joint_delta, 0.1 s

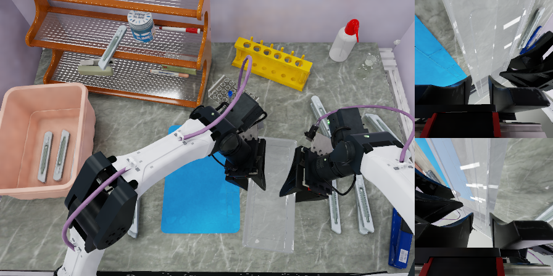R joints 7 89 56 -51 -32 17, 226 -176 87, 2 54 -84, -14 -83 -54, 40. L joints -47 125 102 -49 27 -40, 246 -94 81, -14 -52 -84, -13 -83 53, 41. Camera 14 -5 845, 42 3 -91, 2 -100 -3

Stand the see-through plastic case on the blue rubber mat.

R581547569568506598499 L558414409529514539499
